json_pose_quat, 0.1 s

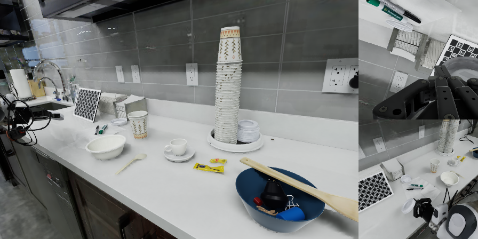R 474 454 115, 95 -1 -31, -9 94 -33, 2. Camera 146 -567 361, 75 58 -33, 59 -80 -6
{"arm": {"position": [0.474, 0.454, 0.115], "rotation": [0.577, -0.136, 0.798, -0.106], "gripper": 0.002}}

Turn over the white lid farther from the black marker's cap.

{"arm": {"position": [0.475, 0.457, 0.084], "rotation": [0.589, -0.105, 0.798, -0.075], "gripper": 0.000}}
